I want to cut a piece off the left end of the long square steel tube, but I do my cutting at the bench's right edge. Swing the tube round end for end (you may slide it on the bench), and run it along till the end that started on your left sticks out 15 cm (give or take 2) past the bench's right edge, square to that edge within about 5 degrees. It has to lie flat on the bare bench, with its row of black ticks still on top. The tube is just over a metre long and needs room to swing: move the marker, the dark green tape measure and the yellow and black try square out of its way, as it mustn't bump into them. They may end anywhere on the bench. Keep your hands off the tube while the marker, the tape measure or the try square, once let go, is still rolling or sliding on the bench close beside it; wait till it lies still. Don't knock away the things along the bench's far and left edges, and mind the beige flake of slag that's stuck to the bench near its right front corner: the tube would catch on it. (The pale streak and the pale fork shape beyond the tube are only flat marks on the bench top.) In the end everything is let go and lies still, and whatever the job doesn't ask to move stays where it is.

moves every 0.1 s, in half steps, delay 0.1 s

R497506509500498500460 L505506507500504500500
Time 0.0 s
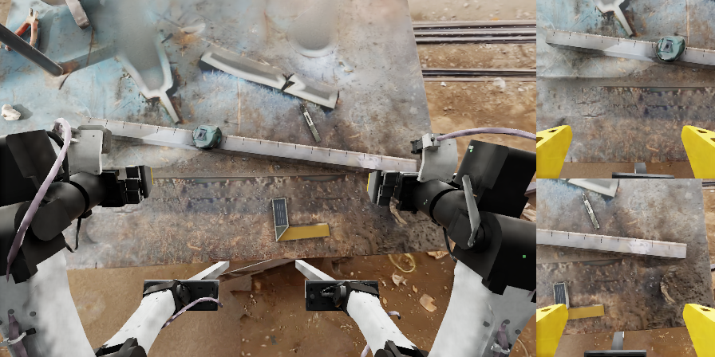C578 R567627276501588548600500498094 L428628280498588548600501502094

R492514515498498500460 L508514513498506500500
R484532535498494500472 L521532531496516501500
R474552551494490499491 L534550547494524501500
R480546536492494499500 L529544538494520501500
R480550536492494499500 L532546535492522501500
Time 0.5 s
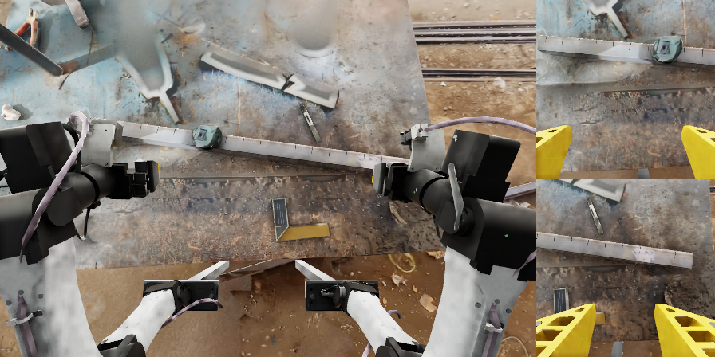C578 R564632283498588547600500503047 L430634285501589546600502494094

R477548544496494499500 L536544543494526503500
R471558554494490499500 L543554552494530503500
R471568556489490498500 L545564553492532501500
R471568556491490497500 L547564553492534501500
R471566556491490497500 L549562553492534501500
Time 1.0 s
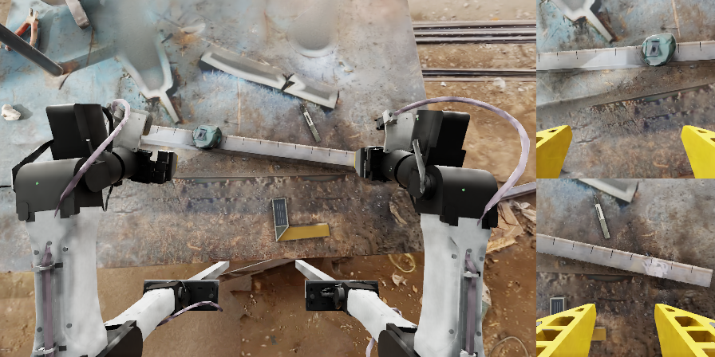C578 R559642295496589546600500510047 L437644296506590542597504478094

R481546532493494497500 L538542534494526501500
R481546532493494497500 L538544532494526501500
R477548542495492497500 L540546542496528501500
R471562556493490497500 L547558553494532501500
R478550536491492497500 L539544536496524501500
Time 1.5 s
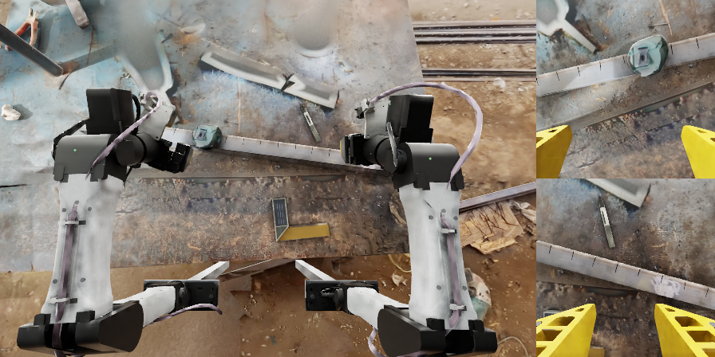C578 R554652305494590542599500515047 L443655304510593536592505462094

R480542536495492497500 L539534538498526500500
R475538547499490496500 L542530546502528500500
R470548560497488494500 L548544559500532500500
R477536542497490494500 L540530544500526500500
R479530546501488496500 L537518538502524500500
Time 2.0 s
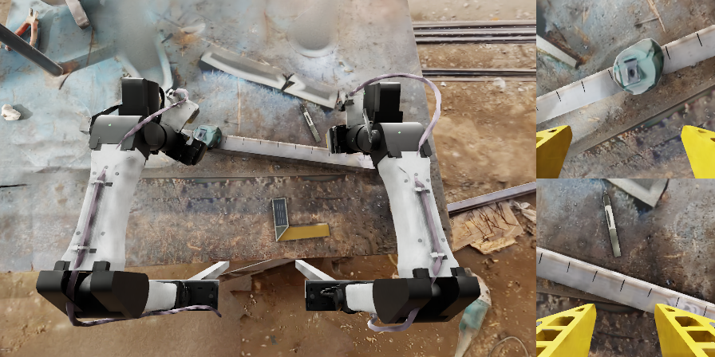C578 R550662312492593537598500519047 L448665311512595530587505450094

R477526555503488495500 L536508543506522499500
R469540568501484494500 L541516550506524499500
R475534545499486494500 L533514537504520499500
R475534545501486494500 L529508528504516497500
R477528555503486495500 L524498524506512497500
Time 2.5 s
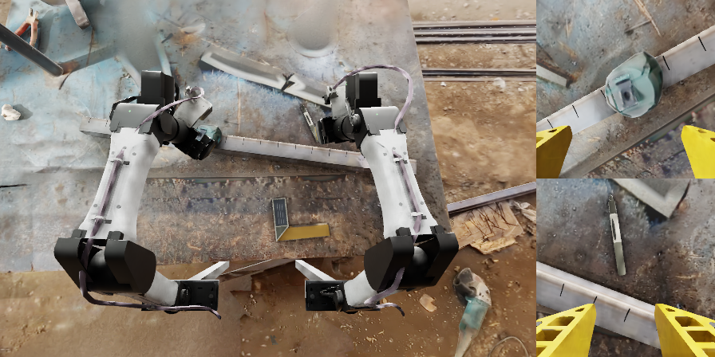C578 R546671321491594534597500525047 L452671317513595527580505441094

R472534564503486495500 L525496526506512497500
R475534545499488496500 L524496524506510497500
R476528539499488496500 L521496519506508497500
R478518538503488495500 L519492515505506495500
R479516534503488495500 L517490515505506495500
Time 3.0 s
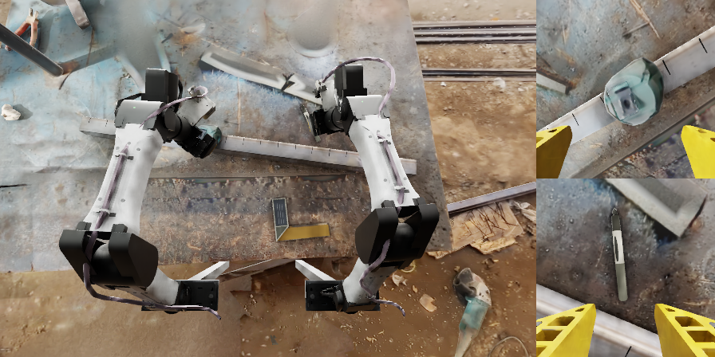C578 R542678331491594533595499530047 L453672318514595526578506438094

R482518527501490496500 L518490513505506495500
R484514525501490496500 L516490513505506495500
R486510523502492498500 L516494510504504497500
R487510520502492498500 L511496506
R487510516502492498500 L505500503
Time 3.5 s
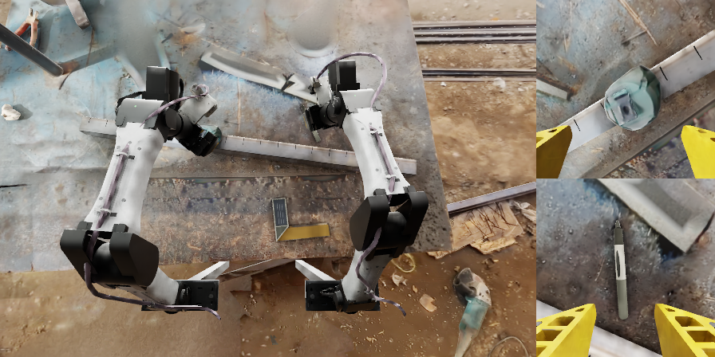C578 R540681335490594533595498532047 L455671320516595528577506436094

R487512516499492496500
R484510515499492496500
R486508511502492498500
R491504506502494498500
R493502505502494498500
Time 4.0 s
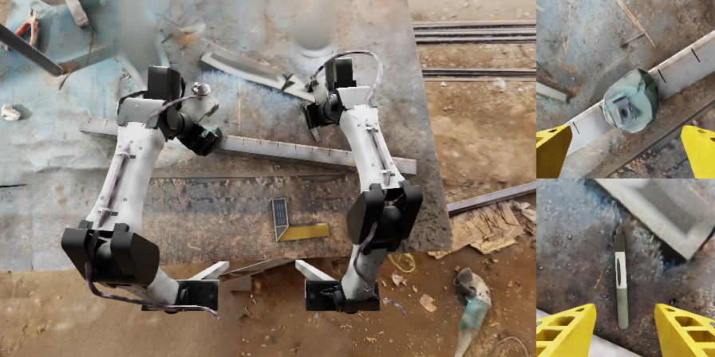C578 R539683337490594533594498534047 L455671320516595528577506436094

R492504503502494498500
R492502503502494498500
R492504503
R494504503
R498504502
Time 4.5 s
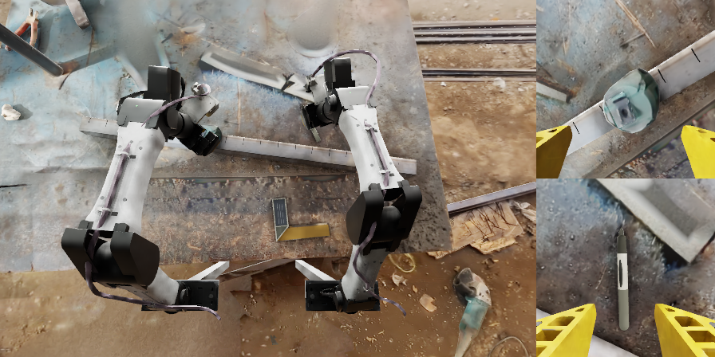C578 R538683337490594533593498536047 L455671320516595528577506436094

hold
hold
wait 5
R500514500496500499500 L502516502496502501500
R500532498492498499500 L503532504492502501500
R500554498486498498500 L505552503488504502500
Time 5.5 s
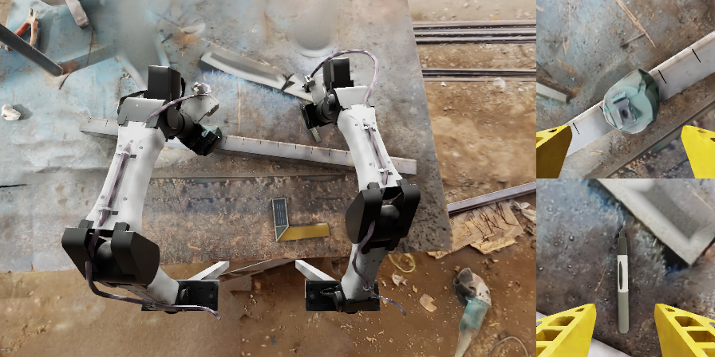C578 R538685338490594532593497536047 L455672321516595527576505436094

R499562496484498499500 L507558503486504502500
R497558496486500498500 L508552501488504502500
R497544494488500498500 L508540501490502502500
R497532496490500500500 L510530500494502501500
R497520496494500499500 L508518501
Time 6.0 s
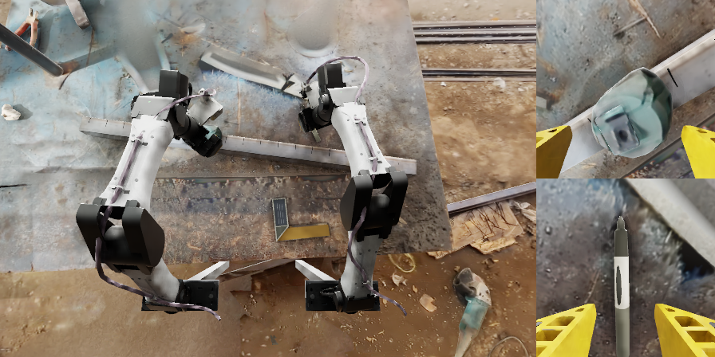C578 R538696338491597524593499537047 L455683321515597519576500435094

R497518494494500499500 L508516499496502501500
R497518494494500499500 L508516497
R497520494492500499500 L508520499494502501500
R497524492492500499500 L508520499494502501500
R497524494492500499500 L508520499494502501500
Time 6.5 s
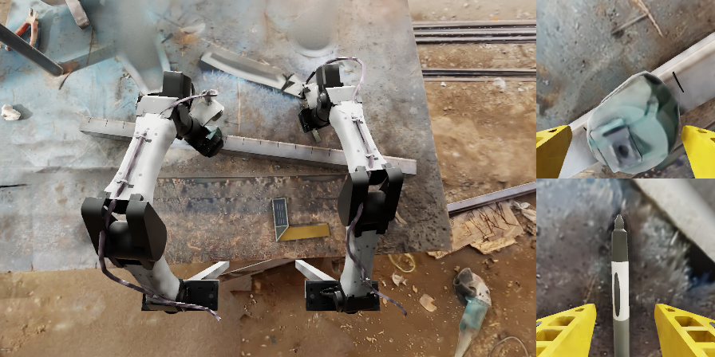C578 R538699339492597522593499537047 L456686322515597517576499435094

R497520494494500499500 L507518495
R497512492 L507510495
R497506492 L507506495
R497504492 L507506495
R497504492 L507504495
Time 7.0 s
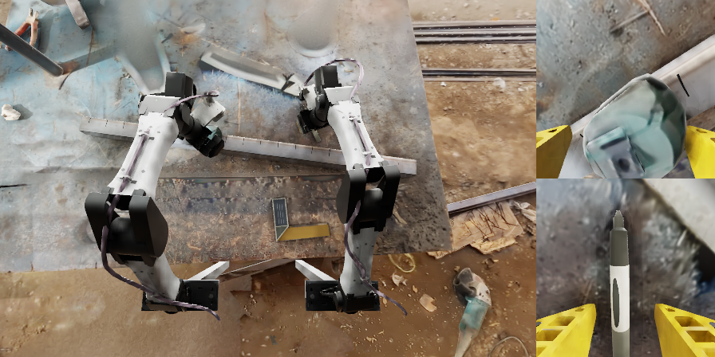C578 R538701339492597521593500537047 L456688322515598516576499435094

R497504492 L507504495
R499504492 L505506495
R499504494 L501504496
R499504496 L499504496
R499504496 L499504496
R499504496 L499504496
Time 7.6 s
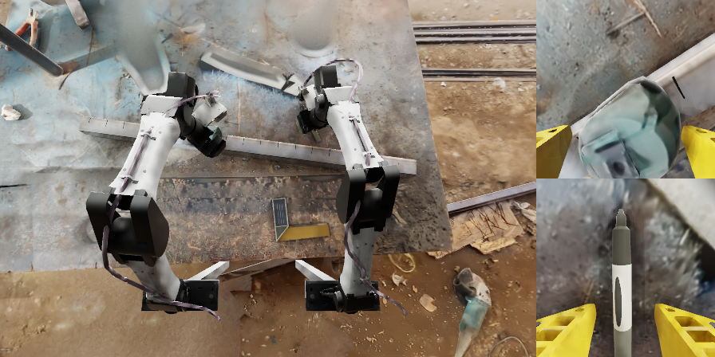C578 R538701339492598520593500537047 L457688322515598515575499434094

R500504498 L499504496
R500504498 L499504496
R500504498 L499504496
R500504498 L499504496
R500504498 L499504496
L499504496
L499504496
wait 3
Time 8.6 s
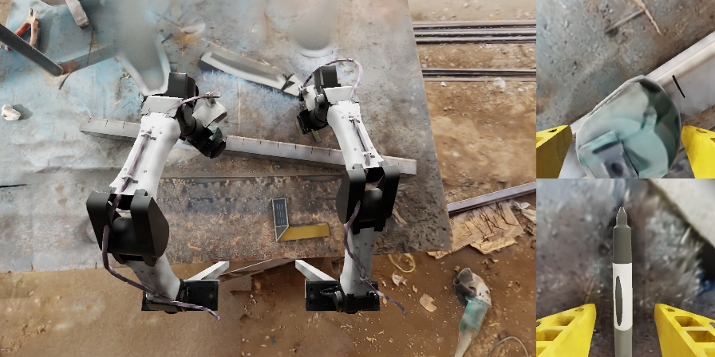C578 R538701338492598520593500537047 L457688321515598515575498434094

hold
R500502498498500500460 L500500500500500500460
R500502498498500500460 L500500500500500500460
R502502500500500500476 L498498500500500500460
R502502502500500502488 L498498500500500500460
R502502500500500502488 L498498500500500500460
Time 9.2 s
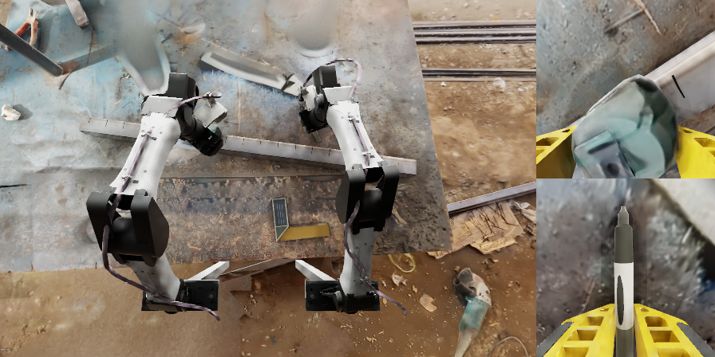C578 R538701338493598520593500537013 L457688321515598515575498434074

R502502500500500500488
R504492499 L498488500502500500490
R502482500504500501490 L498478502504500499490
R502450502511500502490 L498448502510500500490
R502420500517500503490 L498420502518500499490
R502390502523500504490 L499390506526500498490
R501362508529500505490 L502364510532500495490
R501358518533500505490 L502368512532500495490
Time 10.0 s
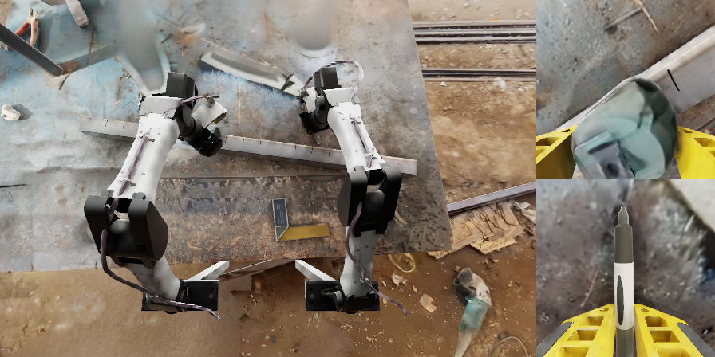C578 R538697336492597521593499537013 L457683320515598517575500434074

R501372516531500505490 L503382516530500495490
R502406510523500504490 L503406518526500496490
R501432506515500504490 L503422516521500494490
R501440506514500502490 L502428514519500495490
R501440506514500502490 L502428514520500497490
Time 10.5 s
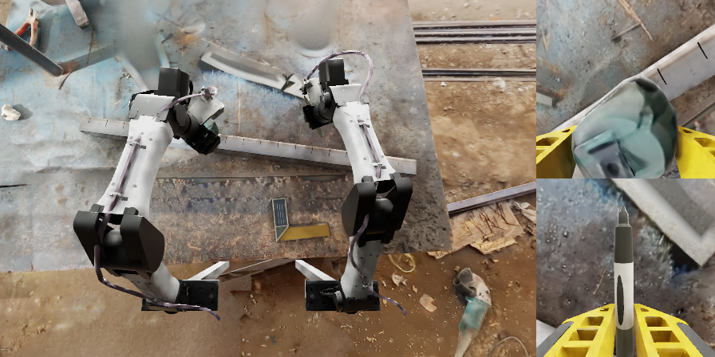C578 R538688338492596528593497537013 L457677320515597521575502434074

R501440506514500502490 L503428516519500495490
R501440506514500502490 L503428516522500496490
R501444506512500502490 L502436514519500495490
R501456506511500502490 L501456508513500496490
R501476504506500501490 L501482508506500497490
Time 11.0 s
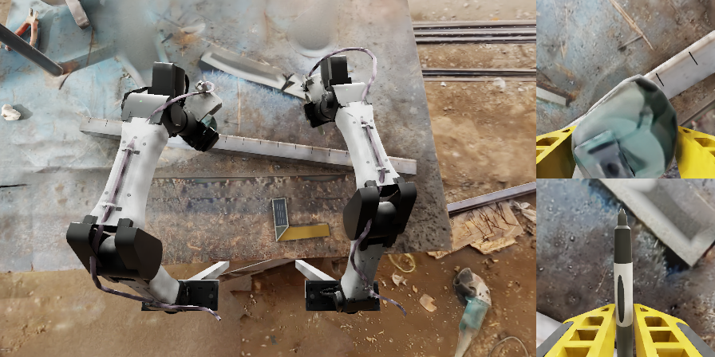C578 R538681338491594533593496537000 L457668322516594529575507434074

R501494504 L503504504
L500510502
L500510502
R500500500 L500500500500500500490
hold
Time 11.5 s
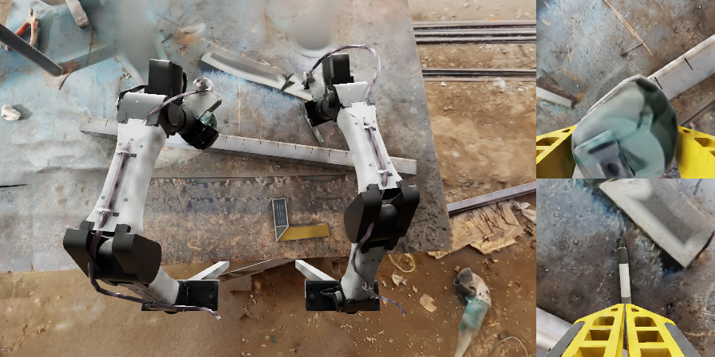C578 R538680338491594534593496537000 L457667322517594530575507434074

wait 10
R503504495500498500540 L487504496
R507506491498496500540 L476508492
R508508485498494498530 L454518481496500501490
R509504482498492498507 L431530465492500501490
R510502486500492498500 L437528464492500501490
R511500490500492498500 L437526464492502501490
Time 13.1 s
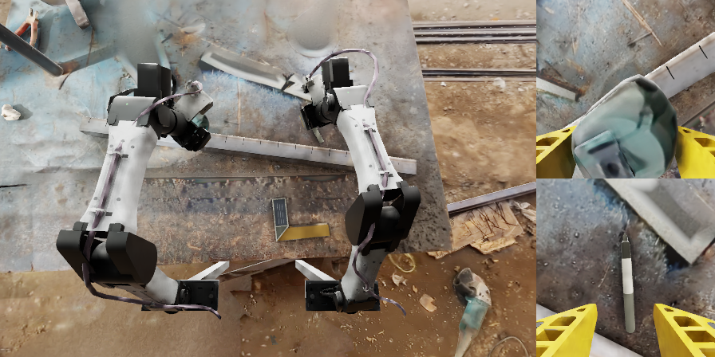C578 R538682336490594532592496539045 L448670320516595529576507436074

R513500492500494498500 L437526462494504499490
R514502489500494498500 L428530457492504499490
R513502492 L443526463494504499490
R512500496 L447526464494504499490
R508498499 L445528461493504497490
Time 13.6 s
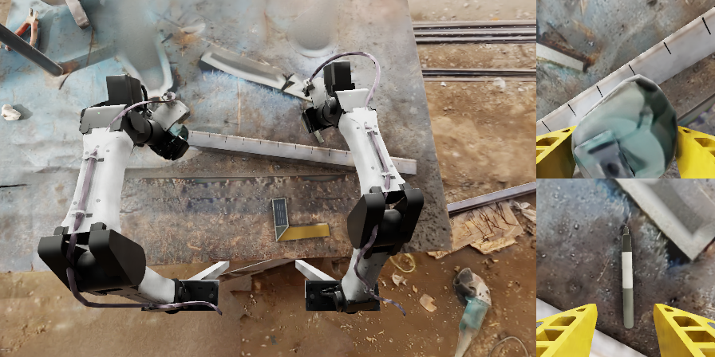C578 R539683335490594532591496541045 L435675316515596526576505436074

R508498499 L432530457491504497490
R508498499 L445526463494504499490
R508498499 L449528462494504499490
R506498499 L448534458491506497490
R504498499 L435536454491504497490
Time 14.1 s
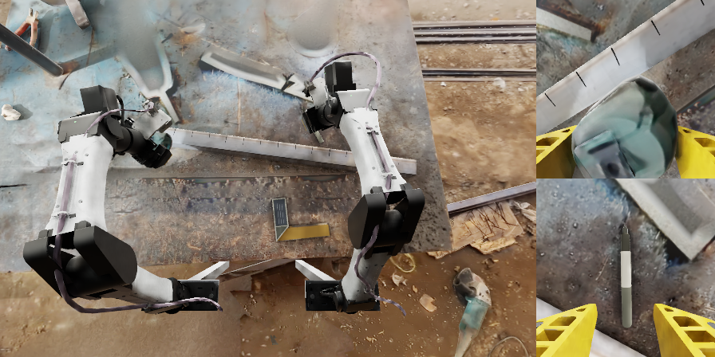C578 R540683334490594532591495542045 L422679311514596523577504436074

L449532462491504497490
L451538460489504498490
L448546458487506496490
L437556452485504494490
L452556457485504494490
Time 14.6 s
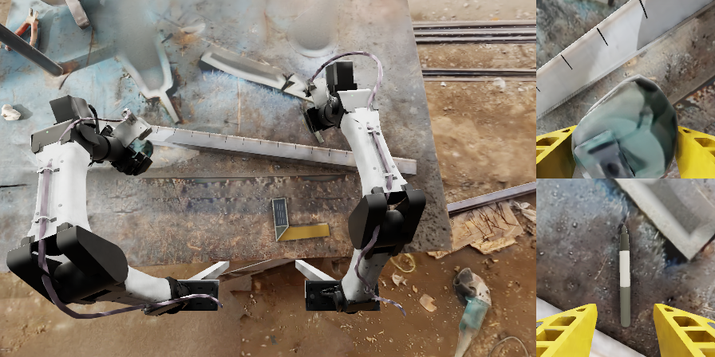C578 R540683334490594532590495542045 L407680306512596524577506437074

L457566459483504493490
L456572457485504492490
L450574456485504492490
L450582456485502492490
L458590458487504492490
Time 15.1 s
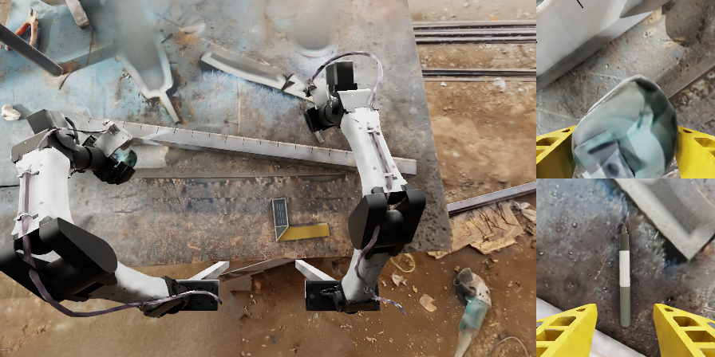C578 R540683334490594532590495542045 L395687301511597521578504437074

L476590466487504492490
L492586465486504490490
L507570470488504490490
L511556472488502490490
L514548473488502490490
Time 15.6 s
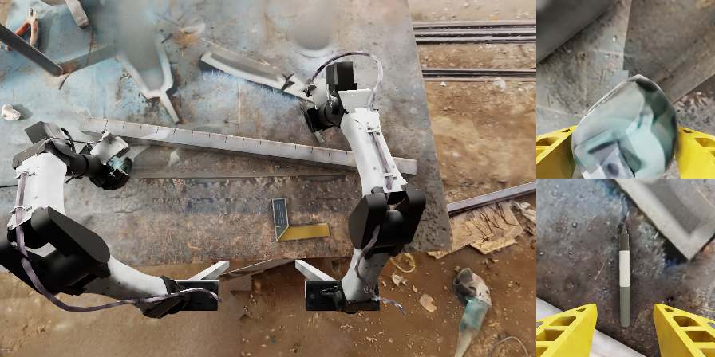C578 R540683334490594532590495542045 L390695300511597520576504436074

L512544474488500490490
L514544473488500490520
L514542473488500490520
L514540473488500490517
L514540473488500490500
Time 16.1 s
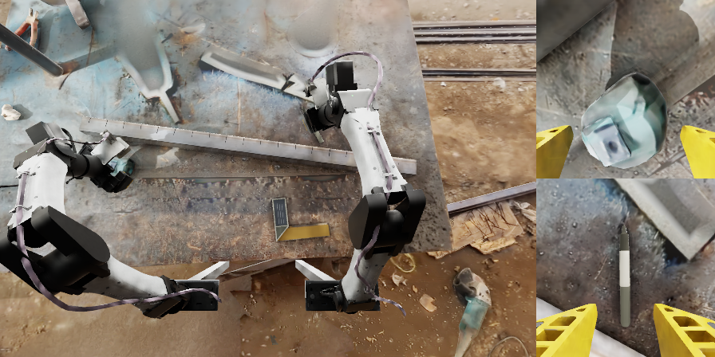C578 R540683334490594532590495542045 L390696300512597520576504435093

L510522476490500491500
L507496481495500495500
L504454487502500500500
L501424492
L498400498511500506500
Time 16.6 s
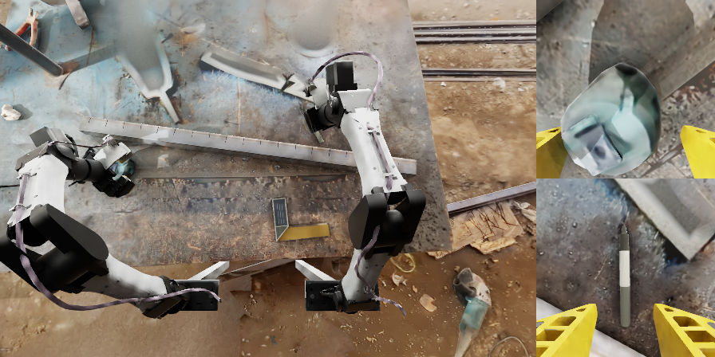C578 R540683334490594532590495542045 L392698294517598512576495435093

L506384509518496511500
L519380507518494513500
L521404505514492510500
L545436501508488509477
L570462494503486508477
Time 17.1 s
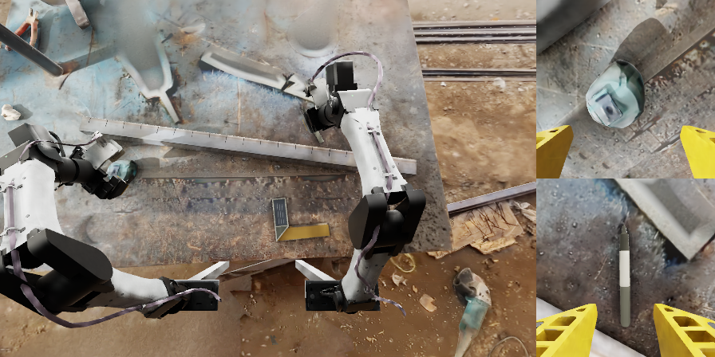C578 R540683334490594532590495542045 L394682294512597520578502438081

L592476480497482507489
L558478486499484506500
L554480485499480506500
L560486482497478509500
L581486476495478507500
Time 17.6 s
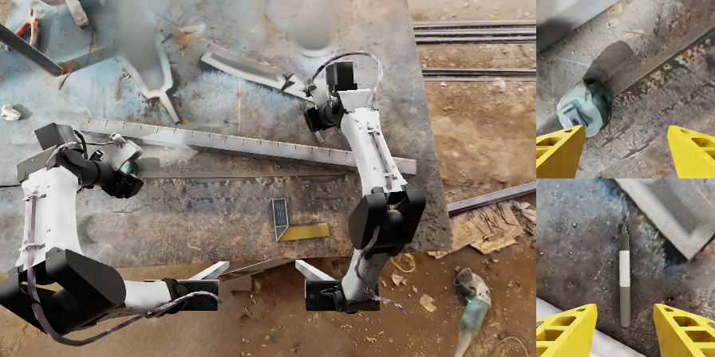C578 R540683334490594532590495542045 L408681291511598518582501442070

L560482484499480508500
L558484484499478508500
L564488481499476508500
L579488477497476507500
L556486482499478508500
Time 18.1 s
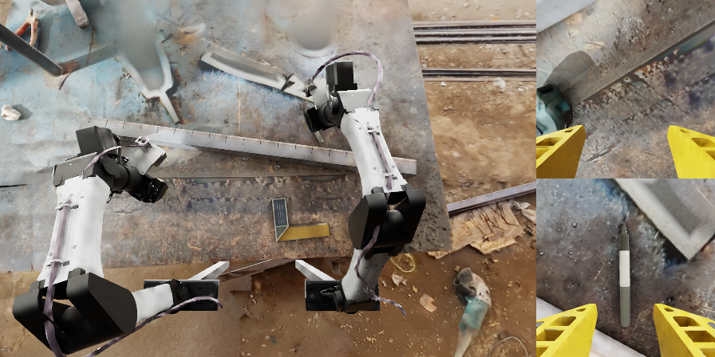C578 R540683334490594532590495542045 L425682286508599514586500450070

L554486483499476508500
L561490478499476508500
L577490475499476506500
L556488480501478506500
L554488481499474506500
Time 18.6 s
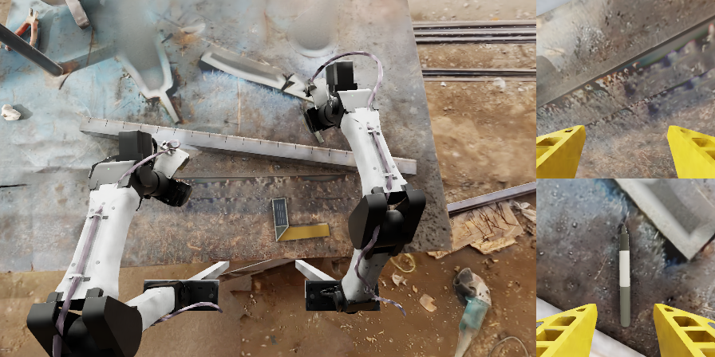C578 R540683334490594532590495542045 L440681283506599512590500457070

L559490476497474509500
L574492471497474507500
L553490477501476506500
L551490477501474506500
L559490476499474506500
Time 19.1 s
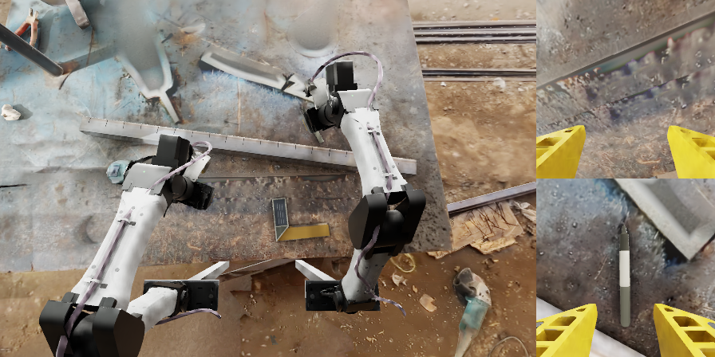C578 R540683334490594532590495542045 L453682279504600509594499466070

L575490473499474506500
L554490483501476506500
L555490487501474506500
L561490488501474506500
L577490487501474506500
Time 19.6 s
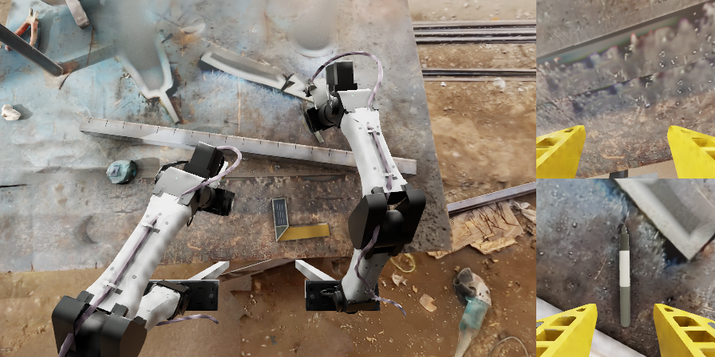C578 R540683334490594532590495542045 L467683273502600504597499475070

L558488496505476505500
L558488496505474505500
L566488495503474506500
L582488490503474504500
L562488496505478503500
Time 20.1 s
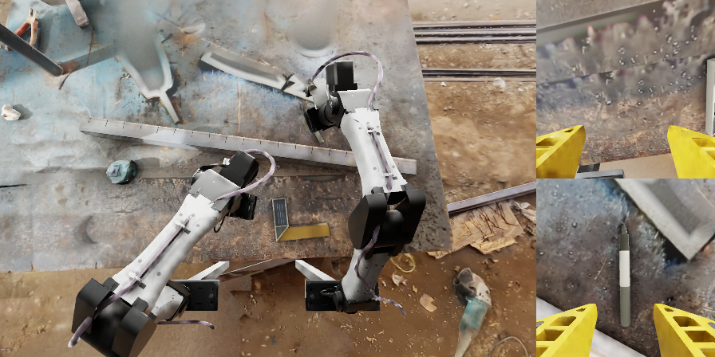C578 R540683334490594532590495542045 L482683269501600501599499485070

L562488494504476501500
L570488492502476502500
L585490488502476502500
L565490491502480502500
L559490490504478501500
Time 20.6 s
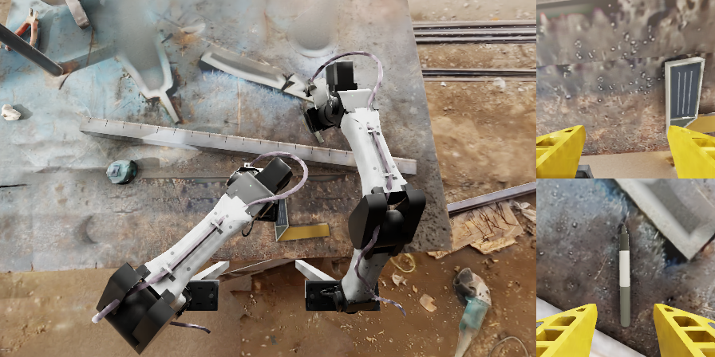C578 R540683334490594532590495542045 L495684266499600500600500495070

L556488493504480499500
L559488492502482500500
L551490491502484500500
L543490493502486500500
L535490494504488499500
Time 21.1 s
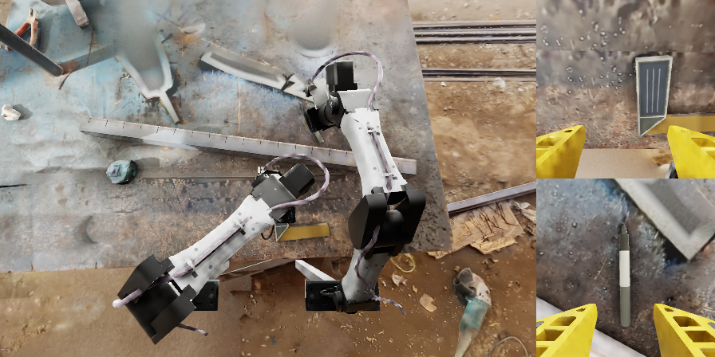C578 R540683334490594532590495542045 L504684264500600498600500504070

L532488497504490499500
L530490497504492501500
L530490497504494501500
L528490495504494501500
L526490496504494499500
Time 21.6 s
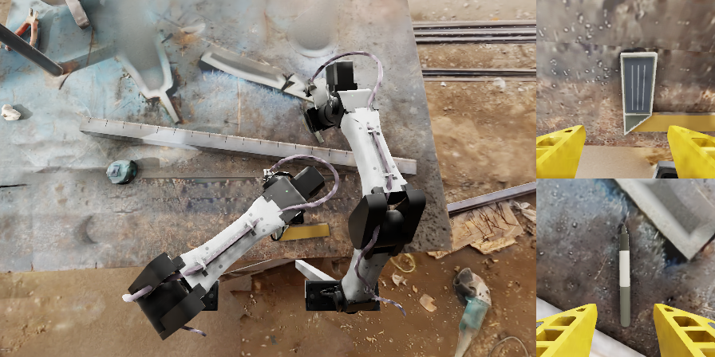C578 R540683334490594532590495542045 L509684263500600498600500508070

L522488498
L518490499
L514490500
L512490500
L512490500
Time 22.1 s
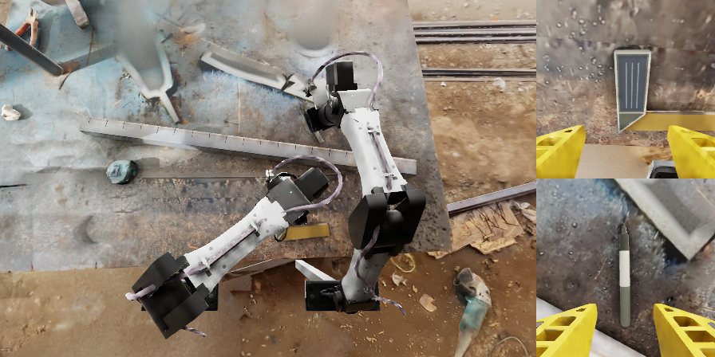C578 R540683334490594532590495542045 L510684263500600497600500509070

L512490500
L508492501
L502496502
hold
hold
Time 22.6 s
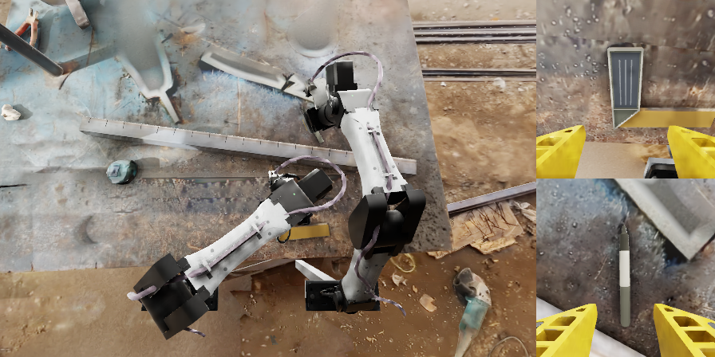C578 R540683334490594532590495542045 L512683262501600498600499510070

hold
R500518502496498501500 L498518500
R502538502492498499500 L500536498
R501560504488498498500 L495560493
R499578506484496499500 L486574488495500507500
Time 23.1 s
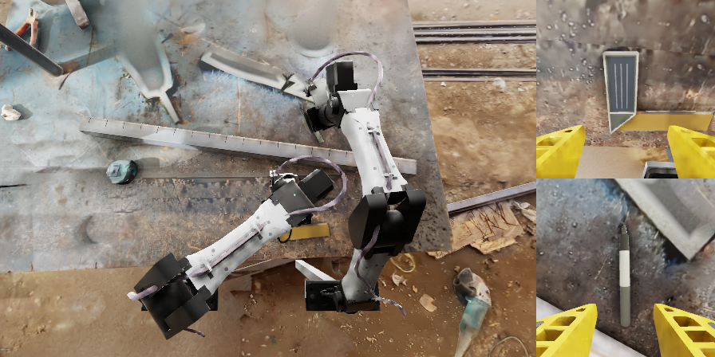C578 R540683335490594532590495542045 L513686263503600501599497510070

R499590506482496499500 L482572487495498509500
R499584504482496499500 L484560489495498507500
R499568504486496498500 L486548488
R499550506492496499500 L486536490
R499546506492498499500 L486532490
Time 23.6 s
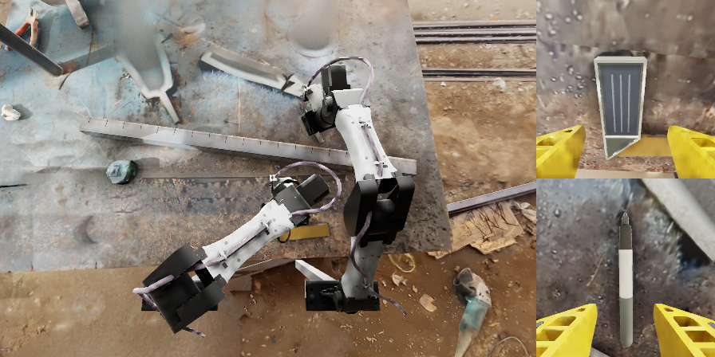C578 R540693335490596524590498543045 L513695263501600499599499510070

R499548504492498499500 L486530490
R499554504489498498500 L486532490
R498556500489498498500 L486534488
R498554502489498498500 L486534488
R498552502489498498500 L484534489
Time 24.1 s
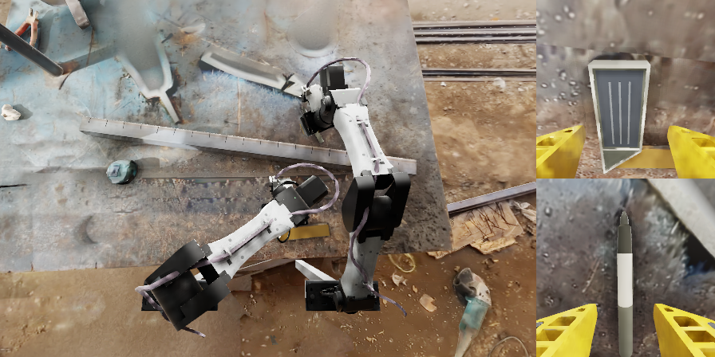C578 R539696336491597522590499543045 L513699263501600499599499511070

R498546502492498499500 L484528490
R498542500492498499500 L486522490
R500538498494498499500 L486516490
R498536498494498499500 L486516490
R500536498494498499500 L486514490
R500538498494498499500 L486514490
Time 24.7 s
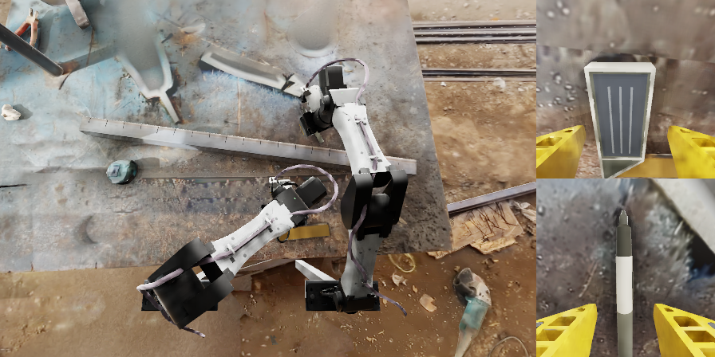C578 R539698336491597521590499543045 L512701262500600499599500511070

R498532498494498499500 L489510494
R498520500 L495506497
R498508502 L495506497
R498508500 L495506497
R500508498 L495506497
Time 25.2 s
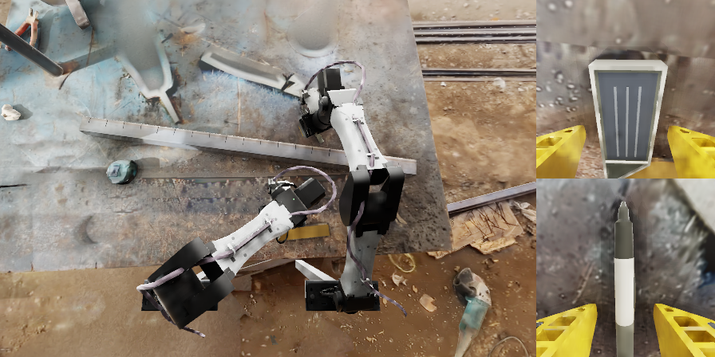C578 R539701336491598519590500543045 L512701262499600498599501511070

R500508498 L495504497
R500506498 L495504497
R500506498 L495504497
R499506496 L495504497
R499506496 L495504497
R499506496 L495506497
R499506496 L495504497
R501504496 L495504497
R501502496 L495502497
R499504496498500500460 L495502497500500500460
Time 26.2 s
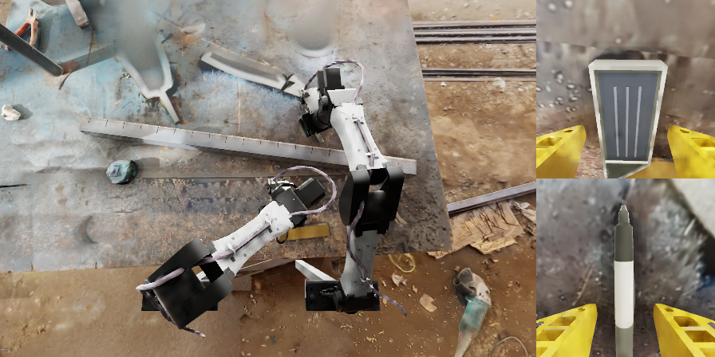C578 R539701337491598519590500544045 L512701262500600498599501511070

R499504496498500500460 L495502497500500500460
R499504496498500500477 L491502495498500502460
R501504496498500498488 L493502495498500502460
R501502496498500498488 L493502495498500502460
R501502496498500500488 L493502495498500502460
